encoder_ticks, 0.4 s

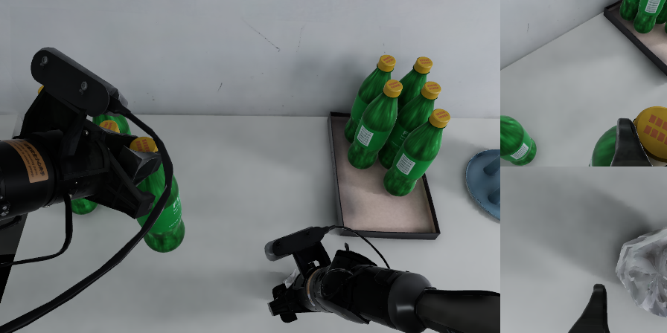R joints 44 90 -33 -18 24 39, 213 -137 36, 26 7 -96, 34 -94 3, 66. L joints -39 68 -76 2 52 -2, 263 80 358, 60 -48 -64, -63 -77 -1, 27. Camera 2 -8 721, 56 -6 -83, -4 -100 5
2544,3067,1675,1838,2325,2493,66,1601,2817,1186,2067,2640,2029,27

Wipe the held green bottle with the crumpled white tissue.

2535,3121,1679,1787,2249,2536,64,1601,2817,1186,2067,2640,2029,0
